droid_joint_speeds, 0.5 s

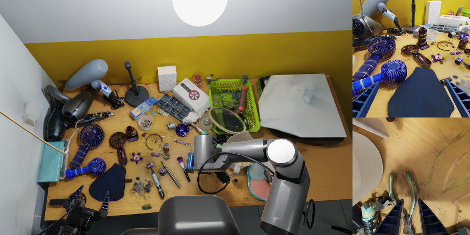R joints -98 -49 103 -109 102 -74 -44, 359 -160 24, 13 -26 -96, -63 72 -28, 23. L joints 54 12 26 -133 -69 -42 -8, 238 318 105, 93 -24 -28, -25 -97 0, 101. Camera 73 17 1111, 43 -2 -90, -3 -100 1

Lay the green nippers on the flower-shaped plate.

[0.03, 0.01, 0.01, 0.02, 0.02, 0.03, -0.02, 1.00, 0.00, 0.00, 0.00, 0.00, 0.00, 0.00, 0.00, 0.00]
